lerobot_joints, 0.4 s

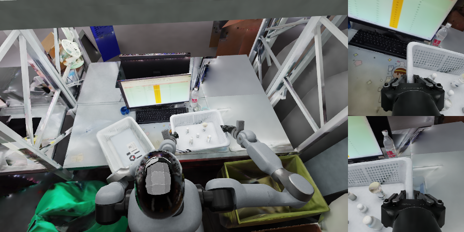R joints -66 8 10 102 92 -25 7, 536 -432 177, 72 16 -68, 7 -98 -17, 21. L joints 39 -77 24 -110 -85 18 -84, 507 -68 175, 72 -15 -68, 8 -95 30, 20. Camera -136 -29 1316, 57 -4 -82, -7 -100 0
{"right_j1.pos": -65.8, "right_j2.pos": 7.9, "right_j3.pos": 10.2, "right_j4.pos": 101.8, "right_j5.pos": 92.1, "right_j6.pos": -25.3, "right_j7.pos": 7.1, "right_grip.pos": 21, "left_j1.pos": 39.4, "left_j2.pos": -77.4, "left_j3.pos": 24.4, "left_j4.pos": -109.8, "left_j5.pos": -84.9, "left_j6.pos": 17.8, "left_j7.pos": -83.6, "left_grip.pos": 19}

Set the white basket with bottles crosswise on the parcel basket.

{"right_j1.pos": -64.0, "right_j2.pos": 7.0, "right_j3.pos": 11.7, "right_j4.pos": 105.6, "right_j5.pos": 95.5, "right_j6.pos": -28.0, "right_j7.pos": 11.2, "right_grip.pos": 0, "left_j1.pos": 36.5, "left_j2.pos": -75.1, "left_j3.pos": 22.9, "left_j4.pos": -113.5, "left_j5.pos": -90.0, "left_j6.pos": 18.6, "left_j7.pos": -86.5, "left_grip.pos": 0}
